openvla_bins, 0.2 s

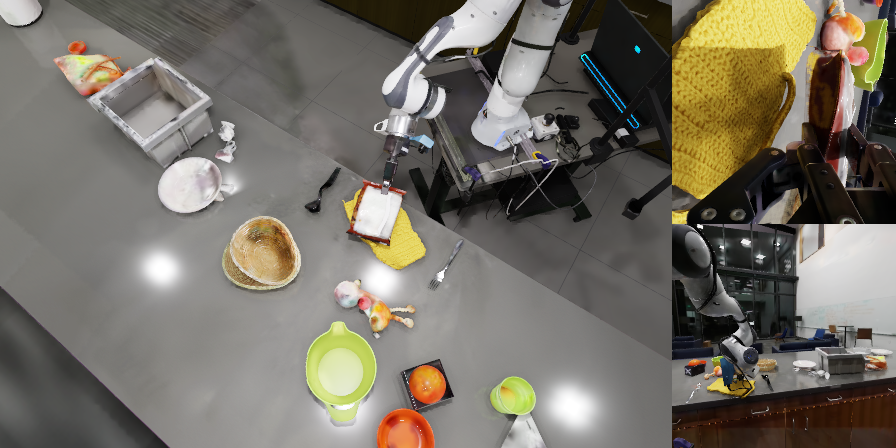R 147 -99 1291, -24 97 6, -14 3 -99, 26. Camera 1235, -2 -45 -89

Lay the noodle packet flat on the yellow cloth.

131 142 137 128 127 127 1
